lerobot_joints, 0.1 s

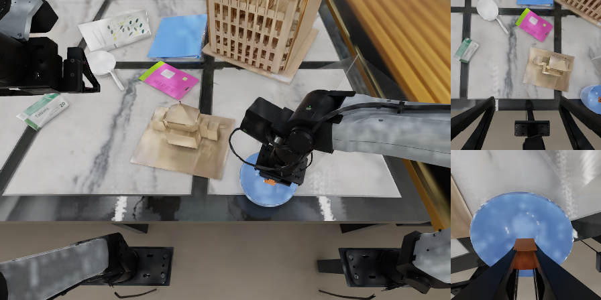R joints 55 102 75 -60 1 75, 195 -38 85, 5 4 -100, -34 -94 -6, 21. L joints 14 77 98 -85 6 10, 270 357 306, 45 -1 -89, 3 -100 2, 98. Camera 2 77 556, 50 0 -87, 0 -100 0
{"right_j1.pos": 54.8, "right_j2.pos": 101.5, "right_j3.pos": 75.1, "right_j4.pos": -60.0, "right_j5.pos": 1.2, "right_j6.pos": 75.0, "right_grip.pos": 22, "left_j1.pos": 13.9, "left_j2.pos": 76.8, "left_j3.pos": 97.6, "left_j4.pos": -84.7, "left_j5.pos": 6.5, "left_j6.pos": 10.3, "left_grip.pos": 100}

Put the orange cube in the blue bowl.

{"right_j1.pos": 55.4, "right_j2.pos": 103.5, "right_j3.pos": 72.8, "right_j4.pos": -56.1, "right_j5.pos": -0.3, "right_j6.pos": 74.9, "right_grip.pos": 14, "left_j1.pos": 13.9, "left_j2.pos": 76.8, "left_j3.pos": 97.6, "left_j4.pos": -84.7, "left_j5.pos": 6.5, "left_j6.pos": 10.3, "left_grip.pos": 100}
